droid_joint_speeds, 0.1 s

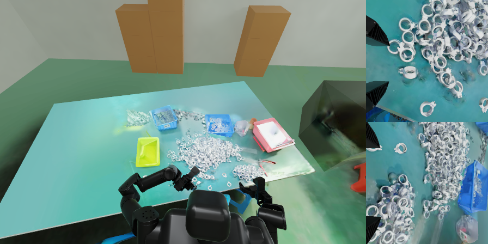R joints 25 -16 -29 -152 -7 71 39, 365 -336 106, 76 22 -61, 27 -96 0, 94. L joints -48 42 -59 -123 119 67 68, 338 39 56, 30 -30 -91, -72 -70 0, 55. Camera -60 77 1196, 66 4 -75, 6 -100 0

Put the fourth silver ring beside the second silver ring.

[0.00, 0.00, 0.00, 0.00, 0.00, 0.00, 0.00, 0.00, -0.15, -0.45, -0.24, 0.23, 0.08, -0.05, 0.22, 0.41]
